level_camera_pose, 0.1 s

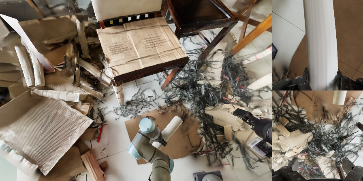R 502 482 47, 29 89 34, -74 -2 67, 88. L 216 848 -61, 43 86 -29, -59 51 63, 52. Camera 980, 5 94 35, 100 -5 0
R625621262529589534426498567088 L554712235543586471441551563052

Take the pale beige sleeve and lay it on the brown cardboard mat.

R607651269513596525425493565088 L554712235543585471441551562051
